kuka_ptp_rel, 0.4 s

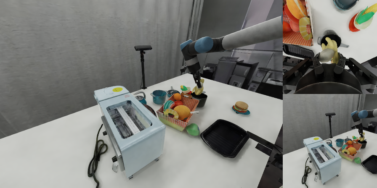R joints -202 -41 60 -90 -111 -45, 678 -223 179, -41 -21 -89, 45 -89 1, 61. Camera 355 505 507, 71 -49 -50, -58 -81 -3

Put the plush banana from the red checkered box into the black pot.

PTP_REL {A1 -0.01, A2 1.60, A3 1.29, A4 -2.89, A5 0.00, A6 -0.01}
GRIP(21.8)
